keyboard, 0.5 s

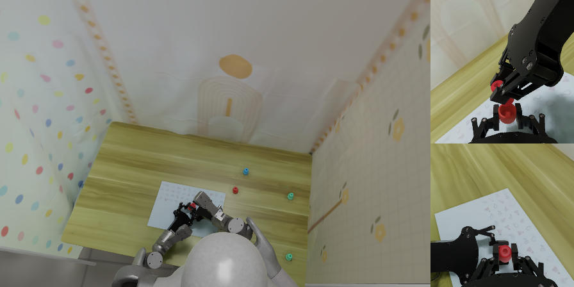R -62 1210 285, -67 57 48, 58 1 81, 18. L -80 1257 287, 52 23 82, 71 41 -57, 24. Camera 1300, 2 91 42, 100 -2 0

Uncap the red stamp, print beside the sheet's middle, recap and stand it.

R> x18 L> d5 r8 w3 x24
